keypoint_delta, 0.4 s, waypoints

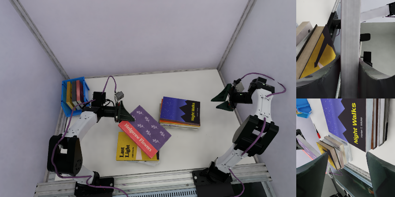R 350 766 463, -66 61 43, 59 78 -20, 63. L -97 759 365, 99 16 1, 16 -97 -16, 22. Camera 976, -2 84 54, 100 2 0

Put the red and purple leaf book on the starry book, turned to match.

R500500500503503499498496501 L545480521494536530498493522
